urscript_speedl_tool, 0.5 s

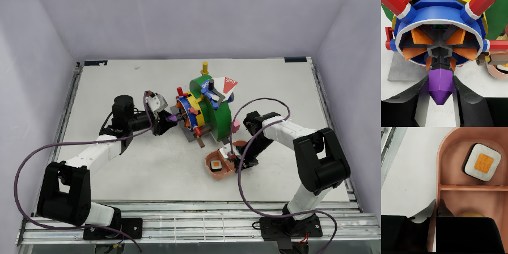R 149 933 362, -59 71 -37, -45 9 89, 3. L -83 803 506, 87 25 43, 45 -2 -89, 30. Camera 971, -2 86 51, 100 2 0

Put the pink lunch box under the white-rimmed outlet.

speedl(in_tool([-0.011, -0.003, 0.013, -0.03, -0.01, -0.03]), a=5) # right
rq_move(255) # right
speedl(in_tool([0.000, 0.000, 0.004, 0.00, 0.00, 0.00]), a=5) # left
rq_move(255) # left
